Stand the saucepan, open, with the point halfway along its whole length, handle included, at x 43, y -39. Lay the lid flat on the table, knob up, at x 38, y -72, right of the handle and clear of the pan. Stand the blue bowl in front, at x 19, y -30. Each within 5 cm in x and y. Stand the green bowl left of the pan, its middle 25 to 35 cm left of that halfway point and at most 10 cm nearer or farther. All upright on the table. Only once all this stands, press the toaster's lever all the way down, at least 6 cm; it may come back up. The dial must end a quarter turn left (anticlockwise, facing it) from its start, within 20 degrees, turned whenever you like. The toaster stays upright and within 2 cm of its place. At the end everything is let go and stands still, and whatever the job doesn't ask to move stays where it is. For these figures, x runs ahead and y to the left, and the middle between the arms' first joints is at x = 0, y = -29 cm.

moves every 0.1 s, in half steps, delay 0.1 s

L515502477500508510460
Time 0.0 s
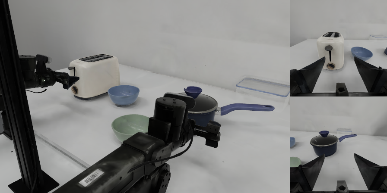C523 R533581399556518581583495444088 L423578491564513576577499436088

L528504456501518517460
L534506444502522524472
L534508444504522527492
L534510444504522530500
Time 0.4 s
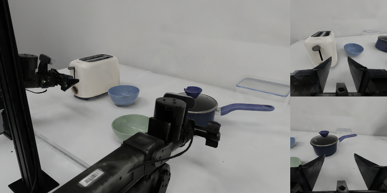C523 R533581399556518581583495444088 L430579480573521565565508425048

L534508444503520529500
L534504444503520526500
L534504444503518523500
L537504444503518523500
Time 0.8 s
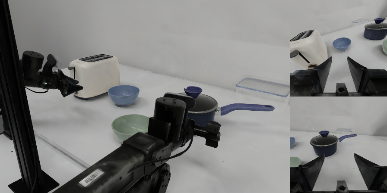C523 R533581399556518581583495444088 L437581468577534553549521416048

L537504444502518522500
L538502443501518520500
L540502441501520520500
L540504441502520522500
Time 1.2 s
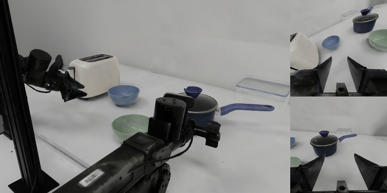C523 R533581399556518581583495444088 L444582457578545543533528410048

L538504440502520522500
L539504437501520520500
L539506437501520520500
L539508437501522523500
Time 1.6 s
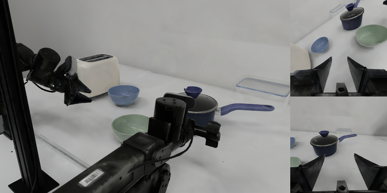C523 R533581399556518581583495444088 L452583445576556533517533407048

L537508435501522523500
L539508434501524523500
L537510435502524524500
L537510435502524524500
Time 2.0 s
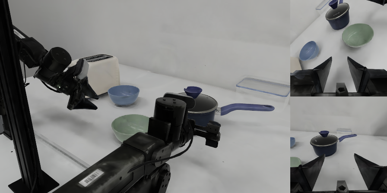C523 R533581399556518581583495444088 L459585434571567523499534406048

L536510434502526524500
L536512434503526526500
L535512435503528529500
L519510461502518519500
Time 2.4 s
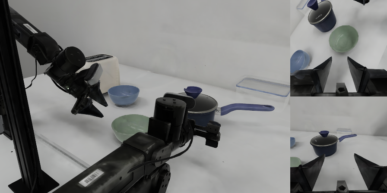C523 R533581399556518581583495444088 L467586422563577513479532408048

L515510464503518516500
L518510462504518517500
L522508458502518519500
L511508473503512513500
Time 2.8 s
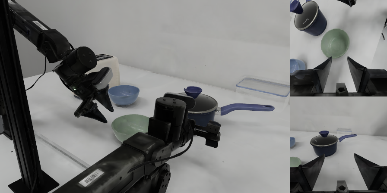C523 R533581399556518581583495444088 L471586415556582508468530410048

L508508478502510512500
L508508478502510512500
L509508480500510510500
L506510482502510509500
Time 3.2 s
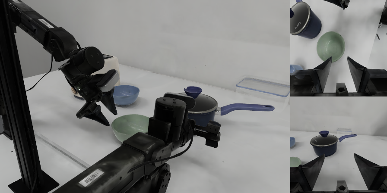C523 R533581399556518581583495444088 L473587412552585505462528412048

L506508482502508509500
L506508482502508509500
L506508482502508509500
L504508486504508507500
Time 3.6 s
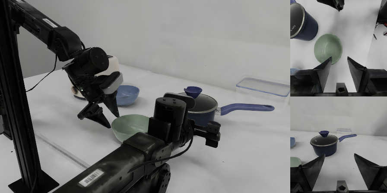C523 R533581399556518581583495444088 L474587409549587503457527414048

L502506490502506506500
L499506496
L499506496
L500508497
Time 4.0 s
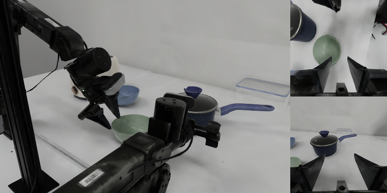C523 R533581399556518581583495444088 L475587408547588503456527415048

L500506497
L500504497
hold
hold
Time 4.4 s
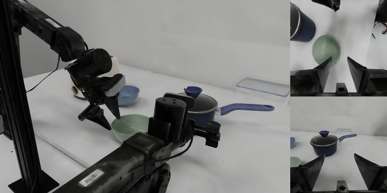C523 R533581399556518581583495444088 L475588408547588503455527415048

hold
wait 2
L510518497500500500487
L521532493500500500487
L525534492499500498493
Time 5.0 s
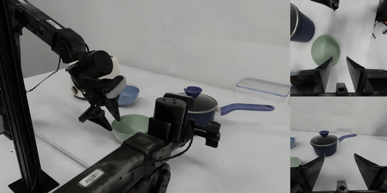C523 R533581399556518581583495444088 L476592407546589503454527415036

L516520497
L513516500
L513518503
L511522504
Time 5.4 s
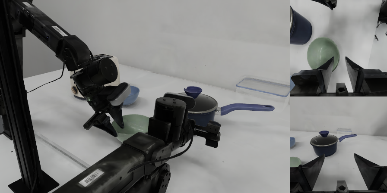C523 R533581399556518581583495444088 L479594406547588502454527415035

L510518502
L510516502
L510516502
L508518504
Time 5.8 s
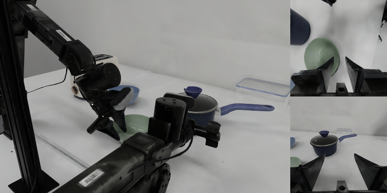C523 R533581399556518581583495444088 L480597406547588502454527415035

L505514503
L504508502
L501504502
L501504502
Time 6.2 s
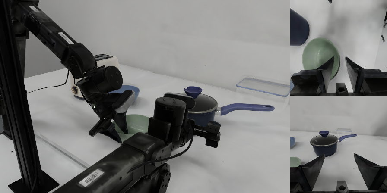C523 R533581399556518581583495444088 L481599407547588503454527415035

hold
L501502502
hold
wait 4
L501500502500500500465
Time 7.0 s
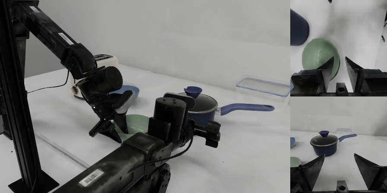C523 R533581399556518581583495444088 L481599407547588502454527415035

L501500502500500500465
L500500500500500500480
hold
hold
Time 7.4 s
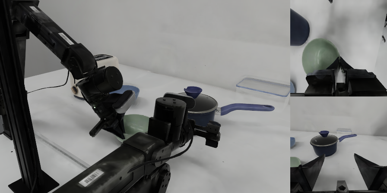C523 R533581399556518581583495444088 L481599407547588503454527415003

hold
L498486501
L498470501
L503460510500498500498
L511456520
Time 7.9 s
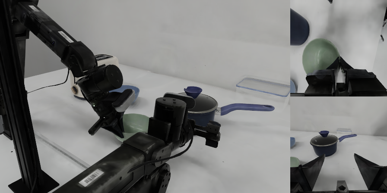C523 R533581399556518581583495444088 L481596407546589502454526415003

L508472516
L504484507
L502490499
L503490497
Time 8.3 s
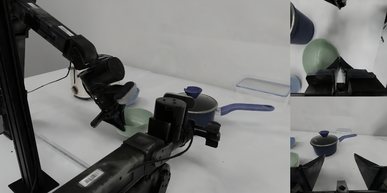C523 R533581399556518581583495444088 L481594409545589503455526414003

L504490499
L504490499
L503490497
L502494499
hold
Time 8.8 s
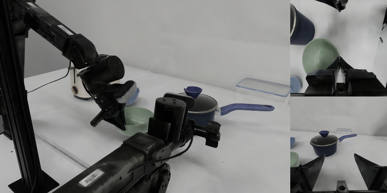C523 R533581399556518581583495444088 L482593409546589502455526415003

hold
hold
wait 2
L509490526500494500498
L519480552500490500498
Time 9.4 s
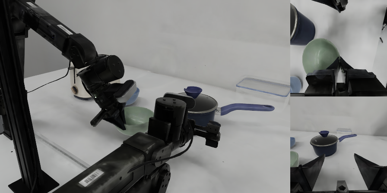C523 R533581399556518581583495444088 L482592410546589503455527415003

L526476569500488500498
L524482566500488500498
L521486566498490501498
L521486563498490501499
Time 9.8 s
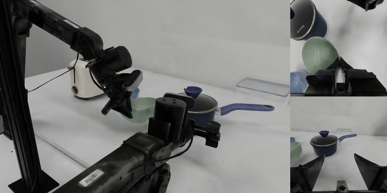C523 R533581399556518581583495444088 L488588425547588509465527411002

L524484566498488501499
L522486565498486501499
L523488562498486501499
L524490563497484503499
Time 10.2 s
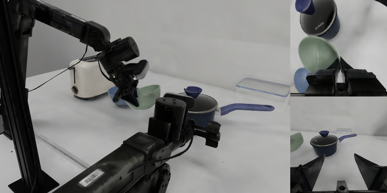C523 R533581399556518581583495444088 L492584437546588513473528408002

L524490563497482503499
L522490565497482503499
L521492566500480503499
L521492566498478501499
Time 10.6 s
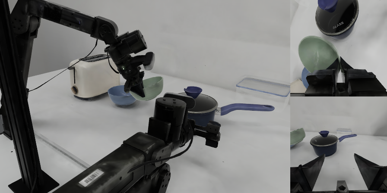C523 R533581399556518581583495444088 L497581450544588518484528405002

L520494569498476501499
L519496570498476501499
L517500571500474503499
L517502571498474504499
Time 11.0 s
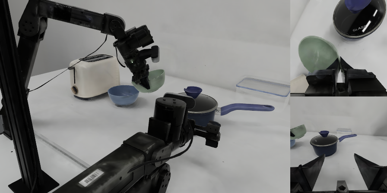C523 R533581399556518581583495444088 L502579465541588525500528404002

L516504573497472503499
L513506572498472501499
L509508573498470501499
L507510575498470501499
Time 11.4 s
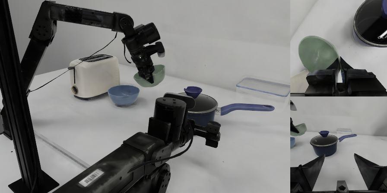C523 R533581399556518581583495444088 L504579477536588531515527405002

L503512573500470503499
L499514574500470503499
L494518575500470503499
L491520574497470503499
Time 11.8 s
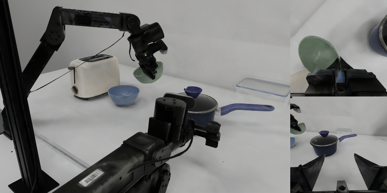C523 R533581399556518581583495444088 L505580491530588537532528409002

L486524574497470503499
L482524572498470501499
L482532569500472503499
L482538566500472503499
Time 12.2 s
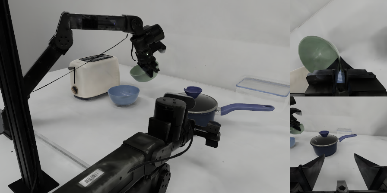C523 R533581399556518581583495444088 L503583505523588542548527416002

L486530540500482503499
L490536529498488501499
L495540522500490500499
L496546524500490500499
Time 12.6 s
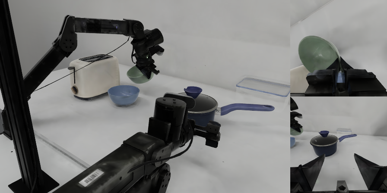C523 R533581399556518581583495444088 L501589512518588543554528421002

L497534518500492500499
L499530511500494500499
L499530506
L498532504
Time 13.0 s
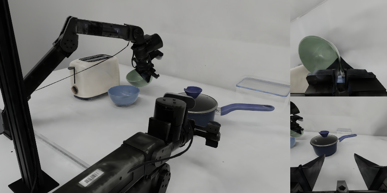C523 R533581399556518581583495444088 L500594514517588544558527423002

L498528504
L499524506
L501522504
L498522504498496501499
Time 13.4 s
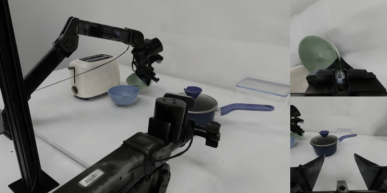C523 R533581399556518581583495444088 L500597514517588544558527423002

L498524504
L498520504
L500514503
L498512501
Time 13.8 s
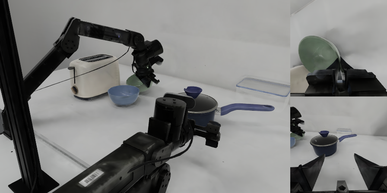C523 R533581399556518581583495444088 L500599515517588544558527423002

L498510501
L498510501
L498510501
L498506501
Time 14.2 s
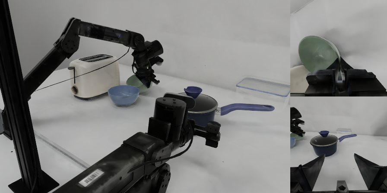C523 R533581399556518581583495444088 L500600515516588544558527423002

hold
hold
hold
L493498498496508508499
L486498496494516518499
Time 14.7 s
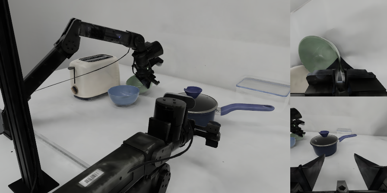C523 R533581399556518581583495444088 L500600515515589543558528423002

L481498492489524525499
L479502487488526526499
L479506487486526527499
L480508485486524524499
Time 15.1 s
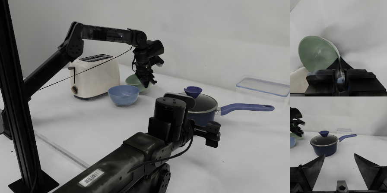C523 R533581399556518581583495444088 L497599515508593537543530415002

L483508488490518519499
L485510489490514516499
L490510490491514515499
L490510490493510511499
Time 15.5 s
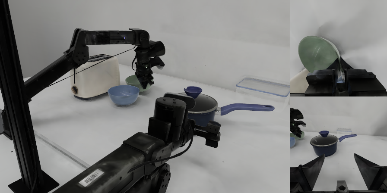C523 R533581399556518581583495444088 L496601514502595532532530410002

L491506492494506505499
L498500494
L498500494
L498498494
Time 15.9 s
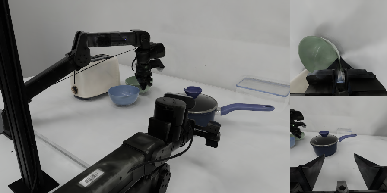C523 R533581399556518581583495444088 L495602513500595531530530409002

L499498493
L501500494
L499500496
hold
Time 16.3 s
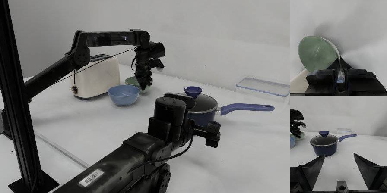C523 R533581399556518581583495444088 L495601513501596529529528408002

hold
hold
L500500500501500502535
L500498500501500502535
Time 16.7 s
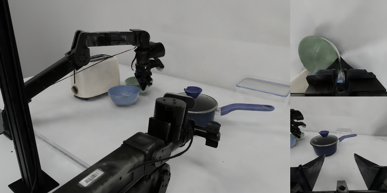C523 R533581399556518581583495444088 L494601513501596529529528408011

L499488496501500502525
L496480493500500500506
L495456481
L493434469502498496500
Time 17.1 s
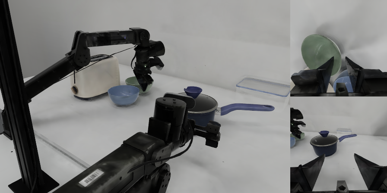C523 R533581399556518581583495444088 L494597512501595530529528409036

L484434462505498491500
L477448459507498489500
L484458459510496481500
L488472451511494478500
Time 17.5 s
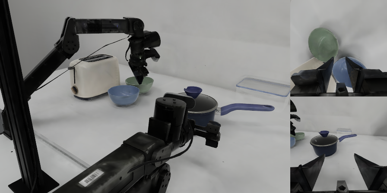C523 R533581399556518581583495444088 L488587504504594532531530410036

L490484441509494480500
L494488440509492482500
L494492440504492489500
L493494438499490493500
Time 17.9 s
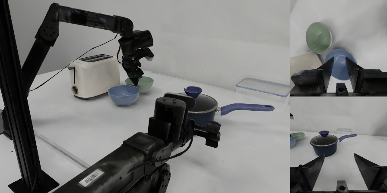C523 R533581399556518581583495444088 L485586492511593536535530412036

L495494463499492496500
L493496467500492497500
L488498466500492500500
L488498461497494500500
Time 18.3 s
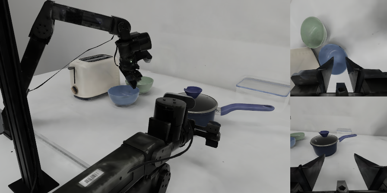C523 R533581399556518581583495444088 L484587484510593536539529413036

L492496475
L493496482499494498500
L493498479498494501500
L494498477
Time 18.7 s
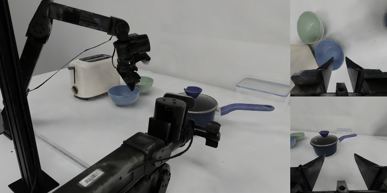C523 R533581399556518581583495444088 L482587479508594534541528413036

L495498481
L494498487499496498500
L496496485
L496496485
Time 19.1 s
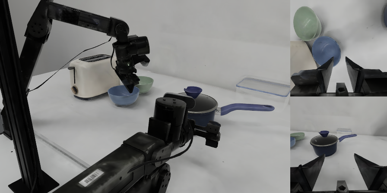C523 R533581399556518581583495444088 L481588477507594534543528414036

L499496486500498500500
L501494492
L502494496
L502494499
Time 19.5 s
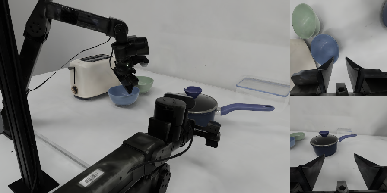C523 R533581399556518581583495444088 L480588475507594534543528414036

L503494500
L503494500
L503494500
L502498499
hold
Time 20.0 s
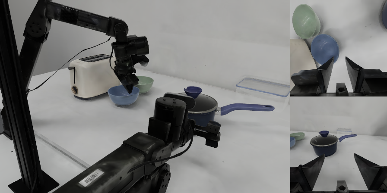C523 R533581399556518581583495444088 L480587475507594534543528414036

hold
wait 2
L503518510
L506534516
L507542521
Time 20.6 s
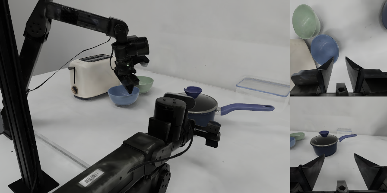C523 R533581399556518581583495444088 L481591476507594534544528415036

L506526513
L505520509
L504520507
L504524507
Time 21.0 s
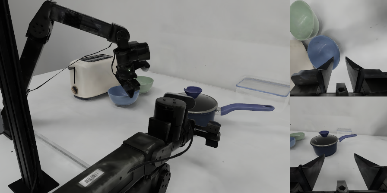C523 R533581399556518581583495444088 L481594478507594534544528415036

L504520507
L502520506
L501518504
L501520504
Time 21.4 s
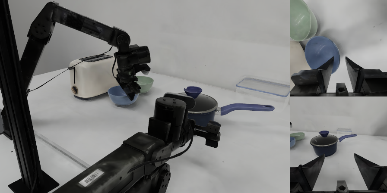C523 R533581399556518581583495444088 L482597479507594535544528415036

L501516504
L503512503
L503506500
L502504499
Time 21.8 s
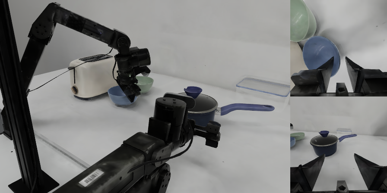C523 R533581399556518581583495444088 L482599480507594535544528415036

hold
hold
L500502500497502500465
L500502500497500500465
L500502500500500500479
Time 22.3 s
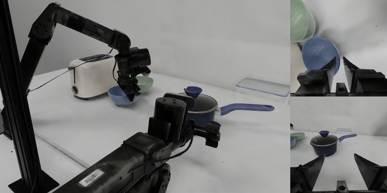C523 R533581399556518581583495444088 L482599480507594534544527414004

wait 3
L498486501
L498472501
L498464494
L498464488
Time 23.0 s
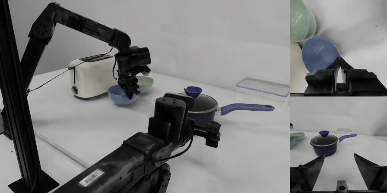C523 R533581399556518581583495444088 L482597480507594533543528414004

L498474488
L501482494
L500488500
L501488502
